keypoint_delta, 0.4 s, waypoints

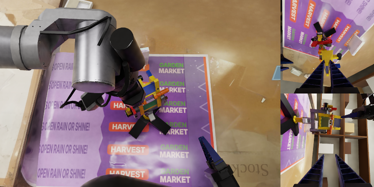R 178 669 101, -49 -6 87, -7 -99 -11, 32. L -13 591 225, 17 98 11, -47 -2 89, 17. Camera 862, 0 94 34, 100 0 0

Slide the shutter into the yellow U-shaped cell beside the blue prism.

R500500500500504501500495500 L503501485494500493486500528
